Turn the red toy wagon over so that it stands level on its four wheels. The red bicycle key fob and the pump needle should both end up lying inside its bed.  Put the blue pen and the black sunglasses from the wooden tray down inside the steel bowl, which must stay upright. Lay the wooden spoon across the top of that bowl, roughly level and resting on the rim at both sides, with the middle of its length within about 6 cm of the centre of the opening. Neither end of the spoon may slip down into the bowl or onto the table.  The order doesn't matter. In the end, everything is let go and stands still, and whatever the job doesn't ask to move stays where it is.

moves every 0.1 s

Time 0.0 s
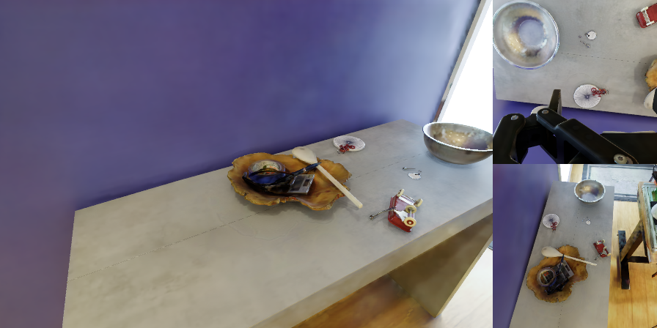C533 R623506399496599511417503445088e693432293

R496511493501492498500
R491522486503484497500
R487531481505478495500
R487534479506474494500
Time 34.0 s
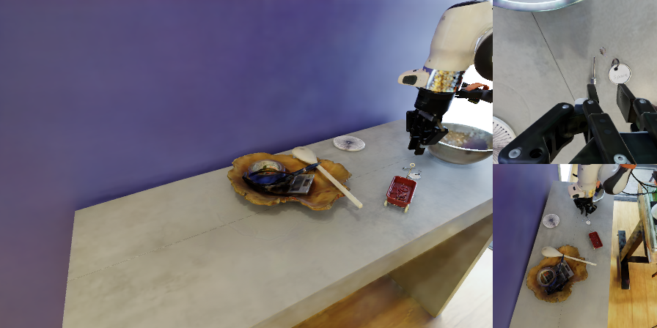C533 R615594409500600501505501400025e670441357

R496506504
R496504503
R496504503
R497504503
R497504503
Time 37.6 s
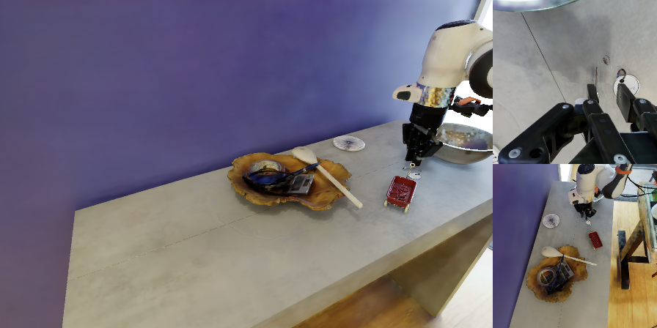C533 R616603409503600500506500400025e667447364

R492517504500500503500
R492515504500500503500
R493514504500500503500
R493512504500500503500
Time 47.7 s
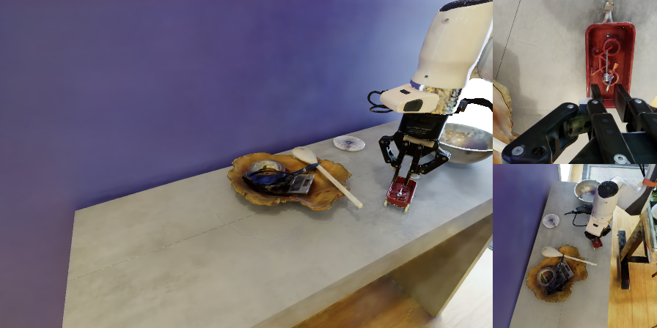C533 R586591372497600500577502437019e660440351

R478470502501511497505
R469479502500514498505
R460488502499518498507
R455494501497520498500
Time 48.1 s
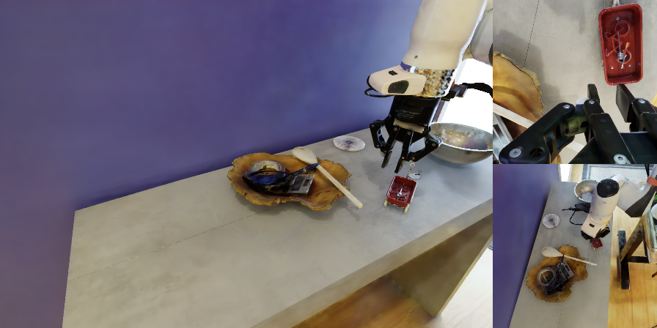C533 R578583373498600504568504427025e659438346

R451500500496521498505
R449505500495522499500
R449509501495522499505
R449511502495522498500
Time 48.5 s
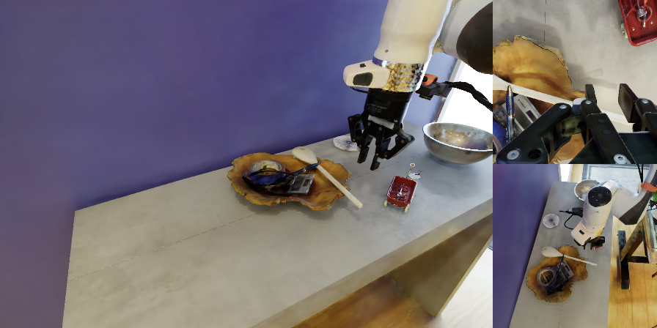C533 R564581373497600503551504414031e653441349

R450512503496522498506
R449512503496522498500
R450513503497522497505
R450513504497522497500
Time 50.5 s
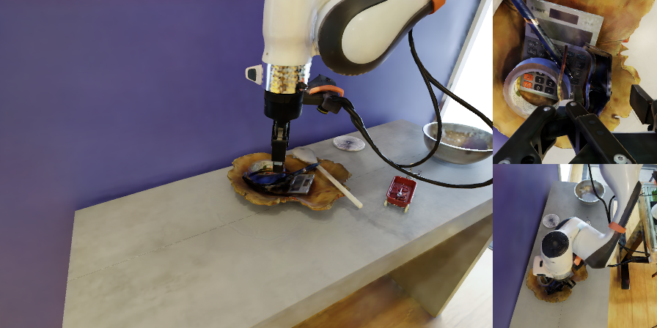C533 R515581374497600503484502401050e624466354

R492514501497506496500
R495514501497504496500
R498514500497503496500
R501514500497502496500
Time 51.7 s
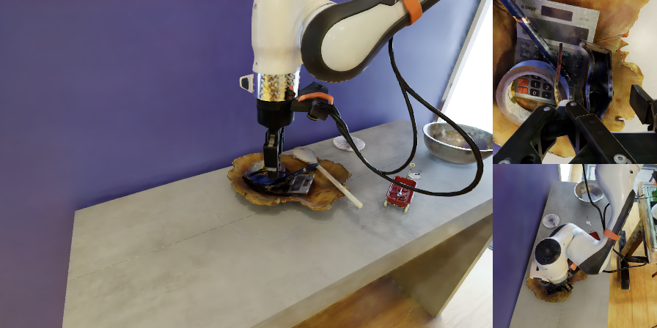C533 R514585374500600500479500402050e621471354

R501498501
R501498500
R502499500
R502499500
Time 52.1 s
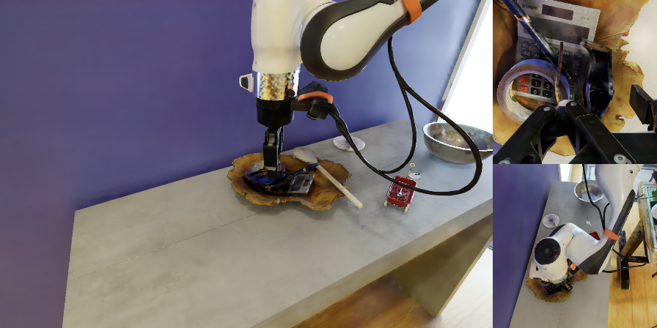C533 R513585374500600500479500402050e621471354

R502499500
R502499500
R502499500
R502499500
R502499500
R502499500
R502499500
R502499500
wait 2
R503502501494500502500
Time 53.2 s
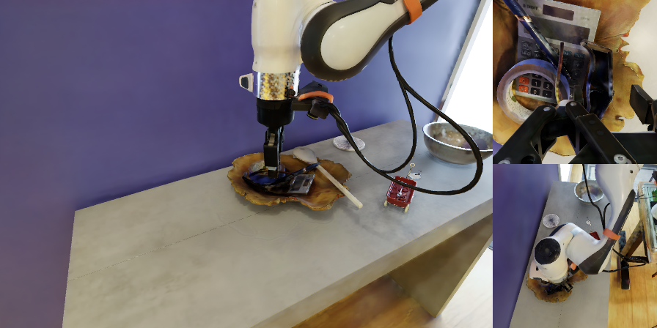C533 R514585374500600500480500402050e621471354

R505506502487500503500
R505515502485500504500
R502521501486500504500
R497523498490500504500
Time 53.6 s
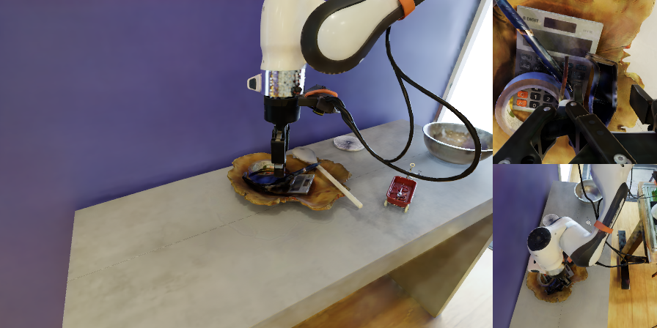C533 R517586376499599489480489403050e623472358

R492524494493500504500
R488522492496500504500
R487519492498500503500
R487516494498501503500
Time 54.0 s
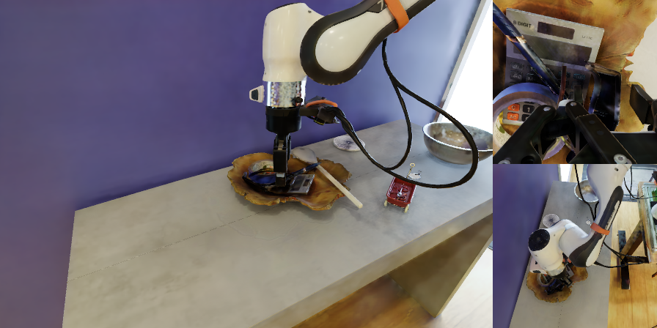C533 R518592374499599484480484403050e623475360

R487515496499501503500
R487515498499501503500
R487513499500501503500
R487512499500501503500
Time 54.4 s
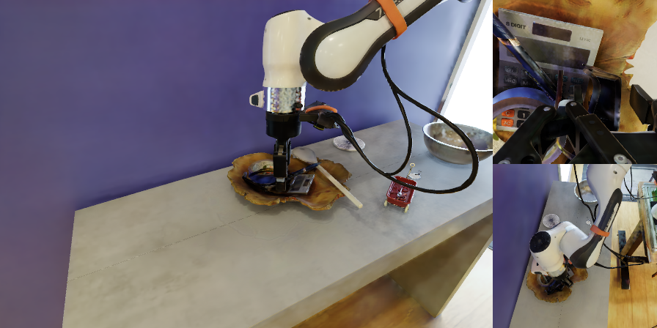C533 R518595373499599483480483403050e622476360

R487511500500501503500
R487510500500501503500
R487509501500501503500
R487508501500501503500
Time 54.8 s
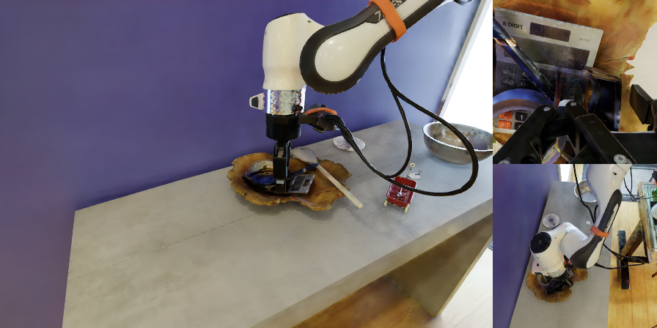C533 R518596373499599483480483404050e622477360

R487508501500501503500
R487508501
R487508501
R489507501
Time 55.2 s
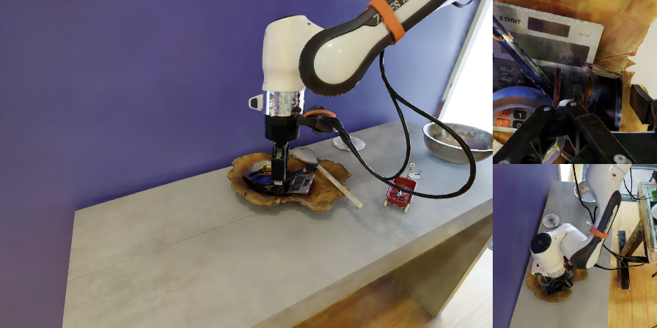C533 R517596373498598483480483404050e622477361

R492505501
R495502501
R497500501
R499499501501499500460
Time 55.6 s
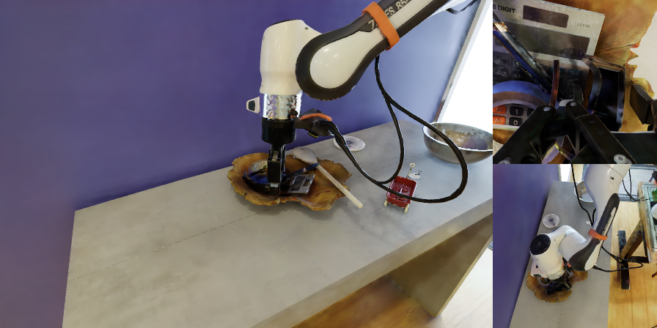C533 R515598373496598482480482404049e621480361

R501499501501499500460
R502499501501500499460
R502499500501500499463
R503499500500500499469
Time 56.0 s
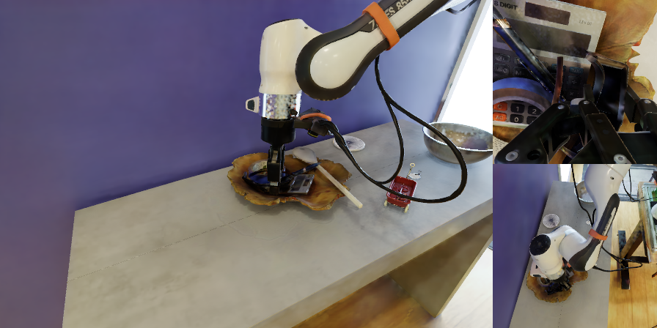C533 R514598373496598483480483403032e621480361

R502499500500500499469
R502499500500500499469
R502499500
R502499500
R502499500
R502499500
R502499500
hold
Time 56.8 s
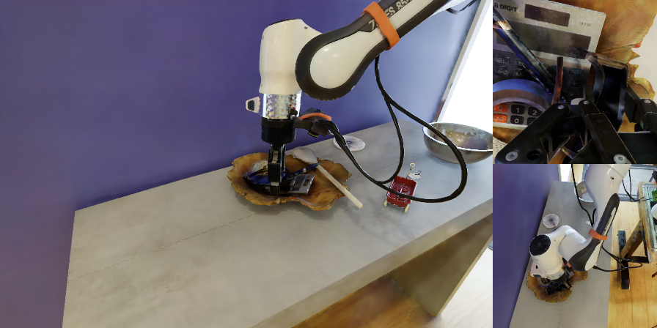C533 R515598373497598483480483403032e621480361

hold
hold
R500485500
R500471500
R504459501
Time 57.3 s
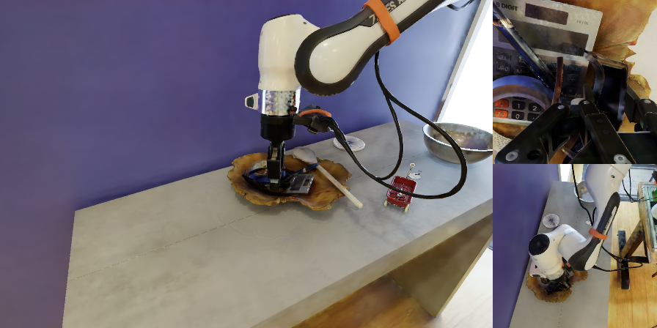C533 R514594373497599483481483403032e622478360

R508451502
R521456505
R534464506500501500490
R546477507
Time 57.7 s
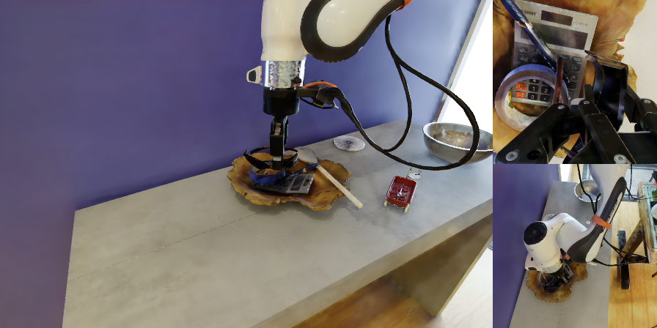C533 R517582377497599486480485403031e626470360

R553485507
R555491507
R554494507500499502490
R553496507
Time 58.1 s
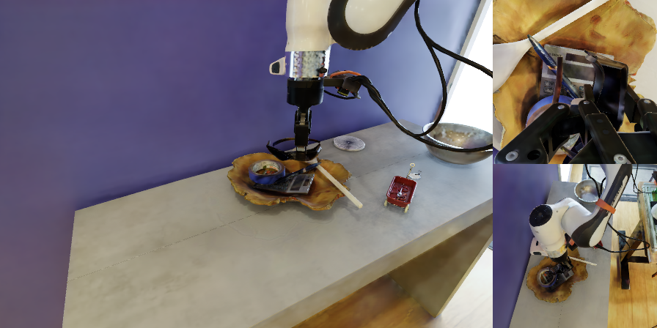C533 R531580381499599486479486403031e634461360

R552496506
R551496506500499503490
R551496507501499503490
R551496508501499503490
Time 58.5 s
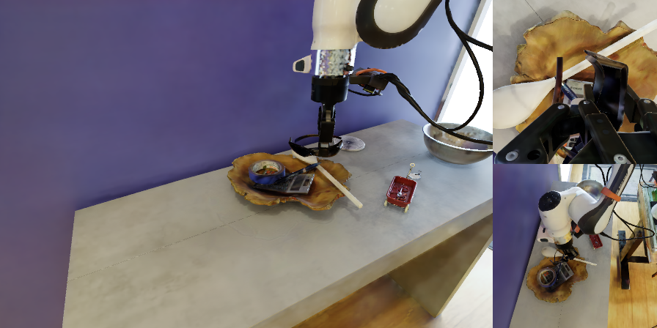C533 R545580385500599488479488403031e642454359

R551496507501499503490
R550496508501499503490
R549495508501499503490
R549495508501499504490
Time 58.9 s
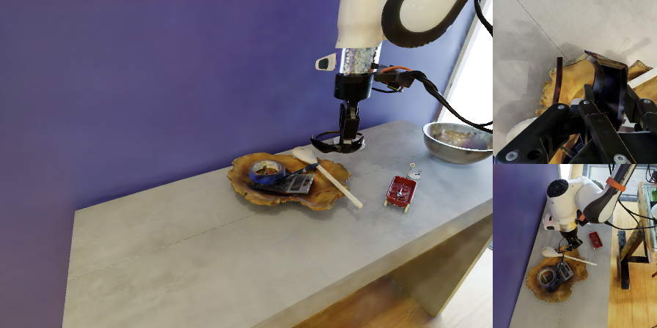C533 R559580389501599489478489403031e649448357

R548495508501499504490
R549496509501499504490
R548496509501499503490
R548496509502499503490
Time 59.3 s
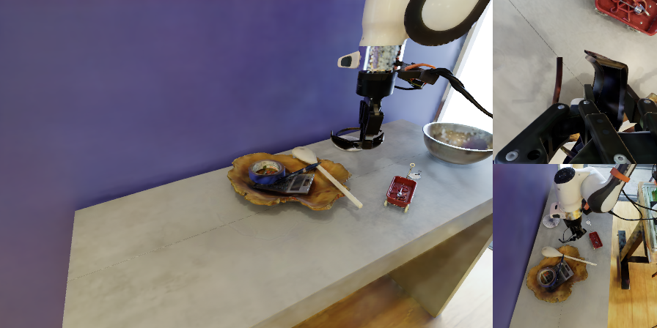C533 R573580393501599489479490403031e655443354

R547496509502499504490
R547496509502499504490
R548496510502499504490
R548496511503499503490
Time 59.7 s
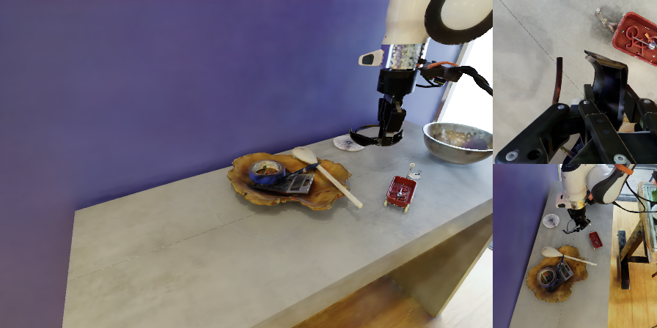C533 R585579397501599490479490403031e660440351

R547496512503499503490
R547496512503499503490
R547496513503499503490
R547496513503499504490
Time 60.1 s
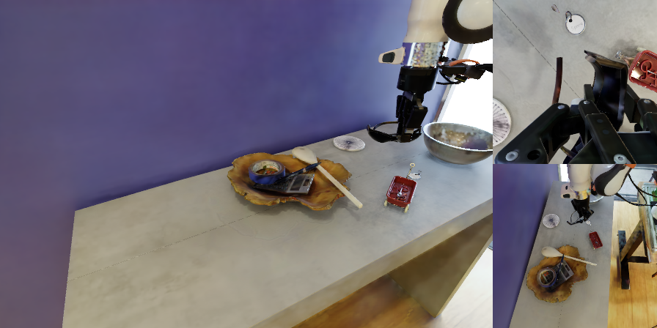C533 R600579401502600491479492403031e664437347

R547496513504499504490
R547497513504500503490
R547497513504500503490
R546497513504499503490
